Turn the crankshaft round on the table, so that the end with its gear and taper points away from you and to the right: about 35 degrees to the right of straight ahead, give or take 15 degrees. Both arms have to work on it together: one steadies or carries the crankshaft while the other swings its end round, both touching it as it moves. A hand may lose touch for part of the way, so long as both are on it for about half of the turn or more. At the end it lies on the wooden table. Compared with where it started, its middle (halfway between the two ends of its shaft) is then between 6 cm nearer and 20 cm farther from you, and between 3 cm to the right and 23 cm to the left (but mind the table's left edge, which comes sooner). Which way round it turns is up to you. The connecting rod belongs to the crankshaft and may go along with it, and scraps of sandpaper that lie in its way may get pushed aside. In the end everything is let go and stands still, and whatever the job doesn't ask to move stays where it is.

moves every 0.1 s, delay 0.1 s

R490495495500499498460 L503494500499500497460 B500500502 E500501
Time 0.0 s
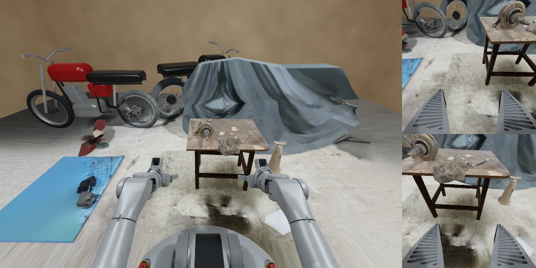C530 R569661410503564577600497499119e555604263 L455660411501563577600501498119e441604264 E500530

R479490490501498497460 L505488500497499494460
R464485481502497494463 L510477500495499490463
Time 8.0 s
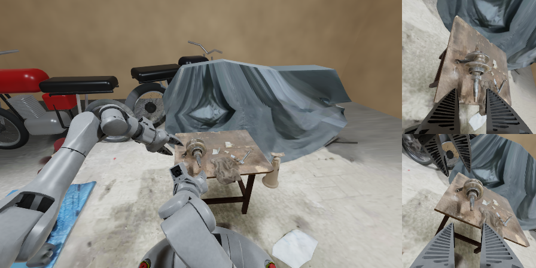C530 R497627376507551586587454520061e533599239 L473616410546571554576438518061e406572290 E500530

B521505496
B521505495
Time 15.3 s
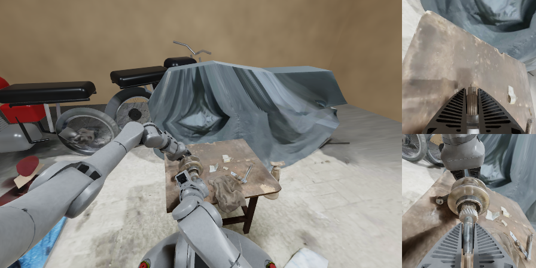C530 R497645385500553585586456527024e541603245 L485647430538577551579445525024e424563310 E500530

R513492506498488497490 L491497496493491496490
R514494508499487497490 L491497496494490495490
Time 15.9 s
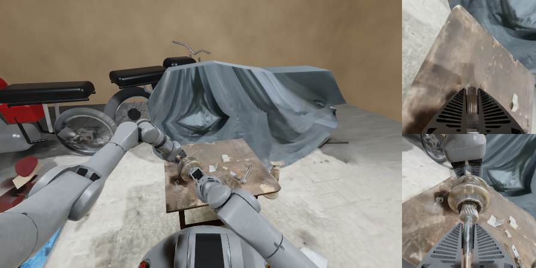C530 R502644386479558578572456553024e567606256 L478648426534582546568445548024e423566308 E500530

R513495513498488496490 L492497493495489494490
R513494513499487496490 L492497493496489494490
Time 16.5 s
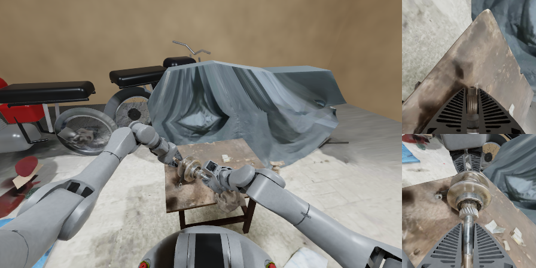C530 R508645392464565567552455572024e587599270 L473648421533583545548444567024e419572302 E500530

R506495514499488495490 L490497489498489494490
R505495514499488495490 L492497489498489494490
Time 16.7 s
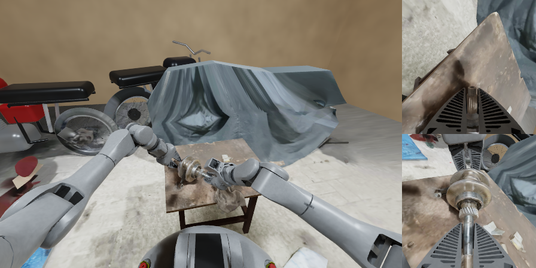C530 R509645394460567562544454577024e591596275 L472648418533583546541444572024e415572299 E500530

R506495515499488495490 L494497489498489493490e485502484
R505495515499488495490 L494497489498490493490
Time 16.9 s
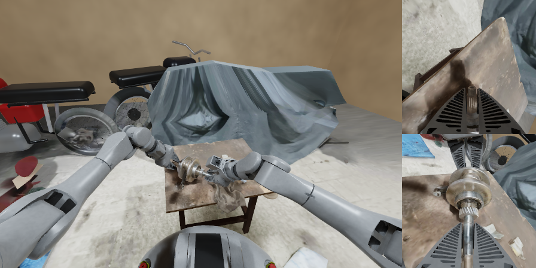C530 R510645396458570558535454581024e594592279 L470648416533582547533444576024e412573296 E500530

R504494515499489494490 L495496488499489494490
R504494516500489494490 L495497488500489494490
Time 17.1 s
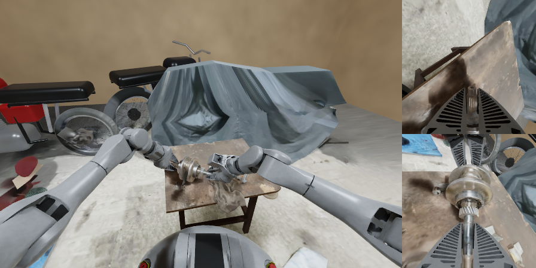C530 R511646398456572553527454585024e596589284 L469648414533581548525444579024e410574293 E500530

R504493517501489493490 L497497488500489493490e486502482
R504493518501489493490 L498496488500489493490e485498484
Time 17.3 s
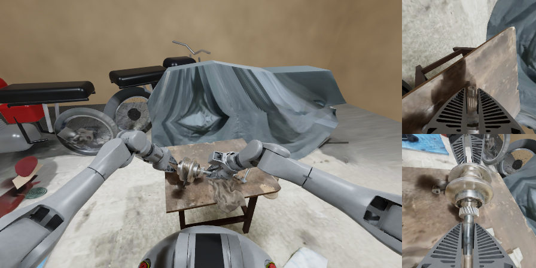C530 R511646400455575548518454587024e596585288 L468648411532580550516443580023e408576289 E500530

R502493518501489493490 L497495487500489494490
R501493519502489492490 L498496488501488494490
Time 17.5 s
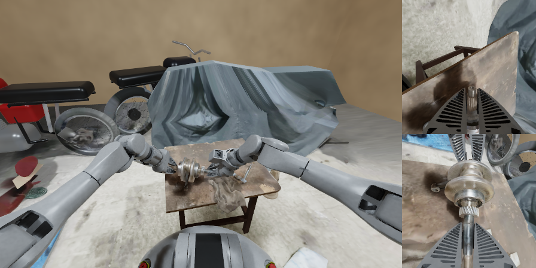C530 R512646402455577544508454589024e596582292 L468647408532579552508443582024e406576286 E500530

R500492520502489492490 L500496488502488494490
R500492520502489492490 L501496488502488494490e491501484
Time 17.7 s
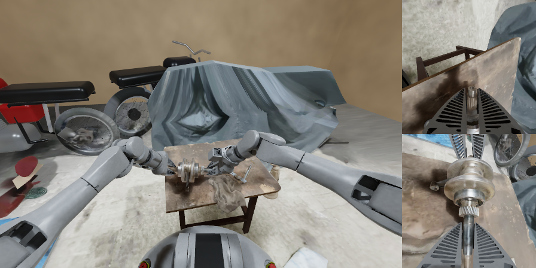C530 R512646404455580540498454589024e594579297 L467647406531578555498443582024e405578282 E500530

R499492520503489492490 L502496488503489494490e490498487
R497493519504489492490 L500495487502489495490
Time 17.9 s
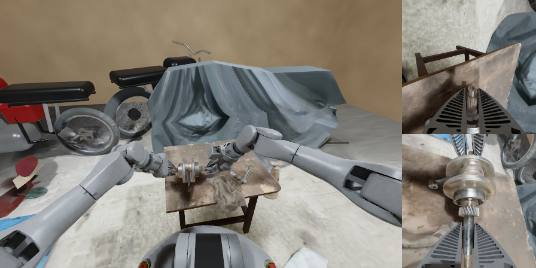C530 R512647407457582537489454588024e592576301 L467647403529576559489442581024e404579279 E500530

R496492519504489492490 L501496488503488496490
R496492519505490491490 L503496489503488495490
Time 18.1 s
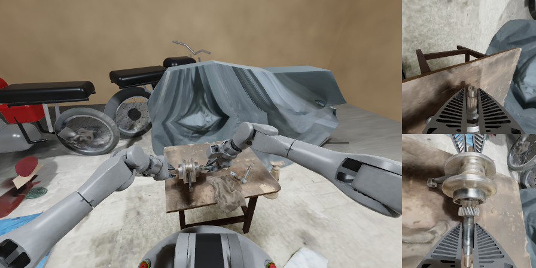C530 R511647409459584535479454586024e589574304 L467647400526574561481442579024e403581276 E500530

R496493519505490491490 L504496488503488495490e505511487
R495493519505490491490 L504496488503488496490e506511489
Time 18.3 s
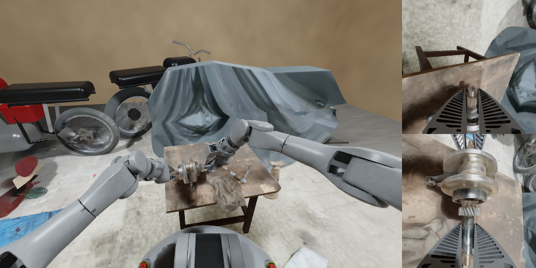C530 R510647412461586534470454583023e585571308 L468647398523572565472441576024e405583273 E500530

R494493518506490491490 L505495489504489496490
R494493518507490492490 L506496489504488496490
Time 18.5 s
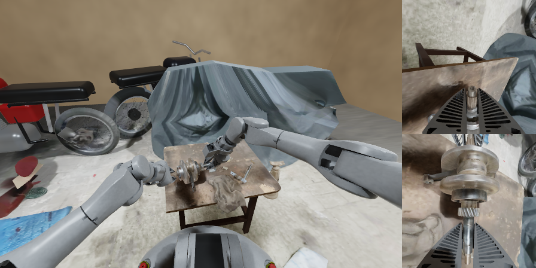C530 R509647414464587533461454580023e581569310 L468646396520571568465441572023e406586271 E500530

R493494517507491492490 L507496490504488497490
R493494517507491492490 L508496490504488497490
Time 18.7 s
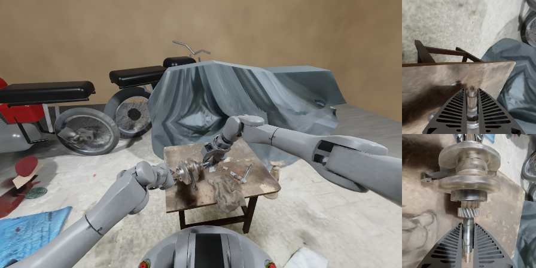C530 R508647417466588534453453575023e578567312 L469646394515569571457439567023e410589268 E500530

R493494516508491491490 L509496490504488497490
R493494515509490491490 L510497490504488497490
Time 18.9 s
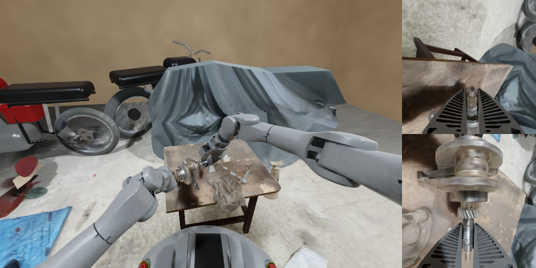C530 R506647419469588536446453570023e574565314 L470646392510567574451438562023e414593267 E500530

R492494515509490492490 L511497491504488497490e538523485
R492495514509491492490 L512497491504488497490e544523483
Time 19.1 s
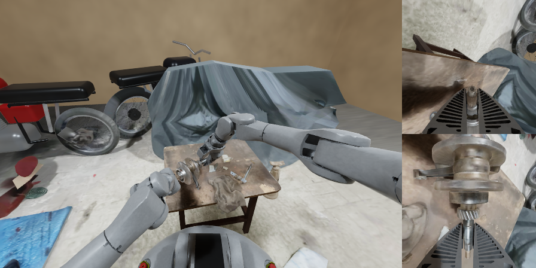C530 R504647421472588538438453563023e572564315 L471646390504565576445438556023e420597265 E500530

R493495513510492493490 L512498492504489497490
R493495511509493495490 L510498494503490498490
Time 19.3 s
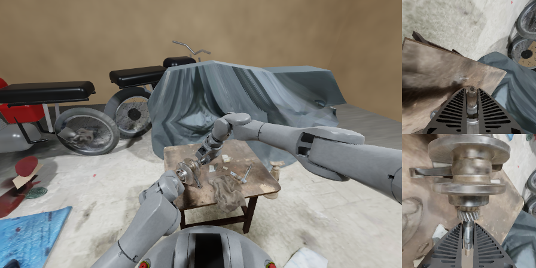C530 R503646423474587542432453556023e570563315 L473646388498562578440437549023e428601262 E500530

R494496509507495496490 L508498495503492499490
R497496507504497497490 L505498498502495499490e529509485
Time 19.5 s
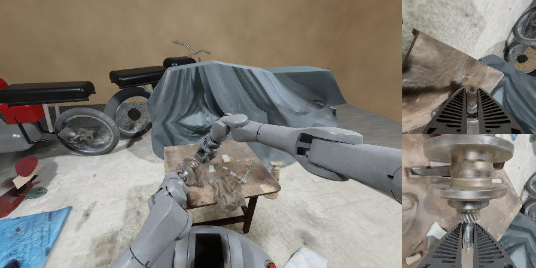C530 R501646425474586545428452550023e570563315 L475646387494561579436437544023e435603261 E500530

R497496506504498498490 L504498498501496499490e530508483
R497496506505497498490 L505498498501496500490
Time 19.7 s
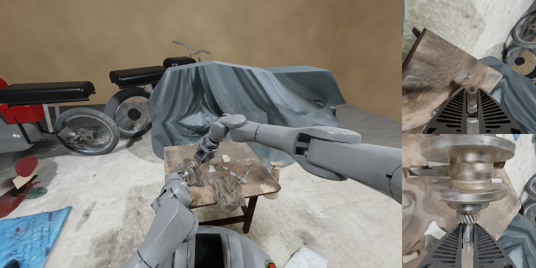C530 R501646425475585546426453548023e569563315 L476645386491560579435437541023e440605258 E500530

R497496507505497497490 L506498498502496500490
R497496507505497497490 L506498498502495499490e529503486
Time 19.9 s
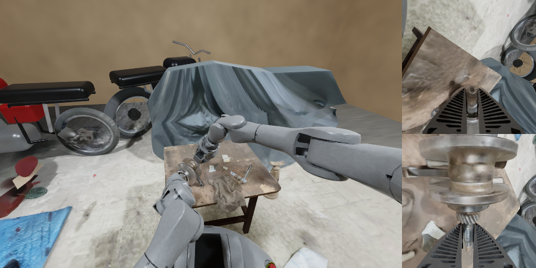C530 R500646426475584548424453545023e569563315 L476645386489560579433436539023e445606256 E500530

R496496507506497498490 L506498498502495499490e534503483
R498496506504498499490 L506498498501497499490
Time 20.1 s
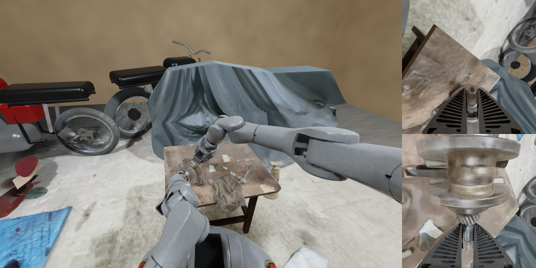C530 R499646427476583549422453542023e569563315 L477645385486559580432436536023e450606254 E500530

R501497505502500499517 L504498499501499500517
R501497504502500499517 L502498500501500500517e506500496
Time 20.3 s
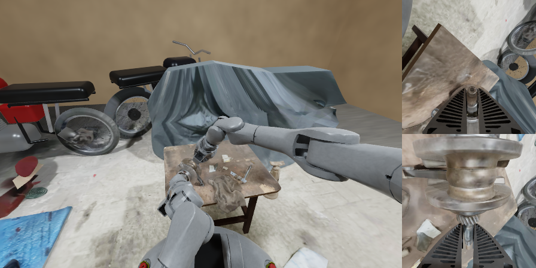C530 R498646427475583550422452540025e569564315 L477645385485559580431436534025e453607252 E500530

R501497503501500500512 L502499500500500500512
R501497502 L502501500
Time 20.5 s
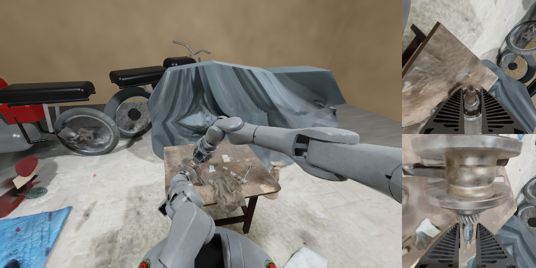C530 R498646427476583551421452539037e569564315 L477645385484558580431435533038e454607252 E500530

R502498502
R500498501
